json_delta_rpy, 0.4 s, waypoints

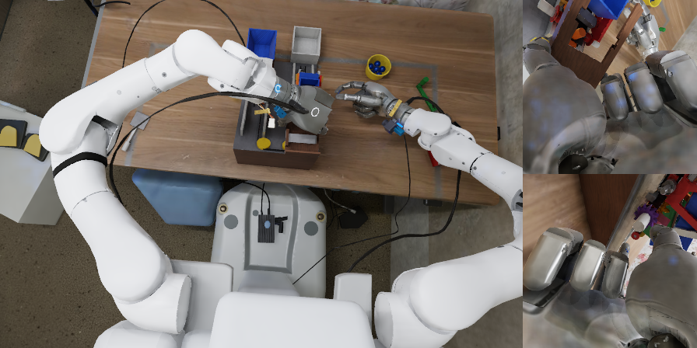R 552 -155 135, -12 96 -25, -68 10 72, 35, tips -63 -138 237, -60 -183 237, -29 -143 139, -8 -144 134, 11 -149 126. L 402 -33 291, 44 2 -90, -1 -100 -3, 80, tips -76 123 221, -78 220 221, -33 153 124, -12 156 120, 8 161 112. Camera 107 43 1037, 20 2 -98, 8 -100 0

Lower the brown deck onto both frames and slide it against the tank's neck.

{"right": {"position": {"x": 0.6, "y": 0.5, "z": 0.4}, "grip": 0.40, "thumb": {"thumb_x": 0.5, "thumb_y": -1.0, "thumb_z": -0.2}, "index": {"index_x": 0.1, "index_y": 0.2, "index_z": 0.0}, "little": {"little_x": 0.0, "little_y": -0.1, "little_z": -0.1}}, "left": {"position": {"x": -4.5, "y": -8.0, "z": -19.2}, "rotation": {"roll": 0.0, "pitch": 0.6, "yaw": -0.5}, "grip": 0.38, "index": {"index_x": 0.1, "index_y": -0.1, "index_z": 0.0}, "ring": {"ring_x": -0.1, "ring_y": 0.2, "ring_z": -0.2}}}
